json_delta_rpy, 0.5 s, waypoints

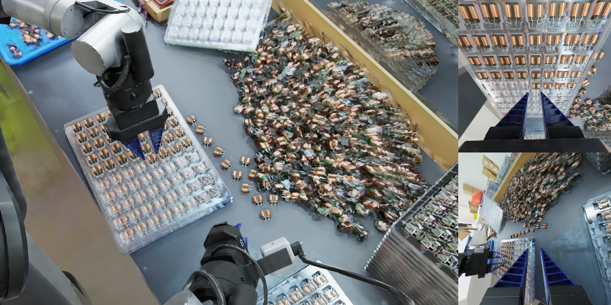R 321 -210 125, 65 50 -58, -5 -73 -68, 27. L 286 71 56, -2 -18 -98, 100 -10 0, 28. Camera 115 -467 914, 30 44 -85, 82 -57 0

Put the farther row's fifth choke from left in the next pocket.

{"right": {"position": {"x": 76.3, "y": 37.3, "z": -24.5}, "rotation": {"roll": 26.9, "pitch": 38.2, "yaw": -10.3}, "grip": 0.25}, "left": {"position": {"x": 1.2, "y": 74.7, "z": 61.9}, "rotation": {"roll": 0.1, "pitch": -0.2, "yaw": 0.2}, "grip": 0.26}}
